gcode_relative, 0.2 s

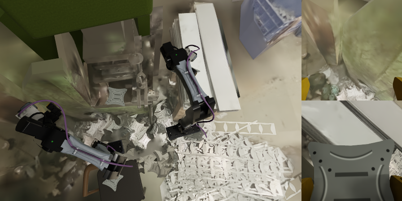R 283 -310 948, 15 -58 -80, -84 -50 21, 83. L 211 433 1016, 73 45 -50, 52 -85 -1, 93. Camera -92 -11 1748, 30 -8 -95, -26 -97 0

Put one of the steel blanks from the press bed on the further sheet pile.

T1 G91 G1 X32.4 Y-49.8 Z-16.5 A-1.6 B-1.3 C-9.0 S72.1
